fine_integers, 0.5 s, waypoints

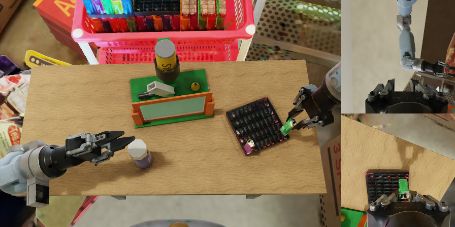R 373 -284 620, -8 22 -97, -94 -35 0, 21. L 306 84 769, 15 -89 43, -7 -44 -89, 33. Camera 136 -29 1364, 34 4 -94, -1 -100 -4
37303,-28423,62019,-24625,17042,2850,2107,30564,8355,76857,-2574,16445,-26389,3318

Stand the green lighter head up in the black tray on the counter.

37233,-28781,60971,-24731,17085,2751,0,30457,8479,76630,-2653,16497,-26385,3446
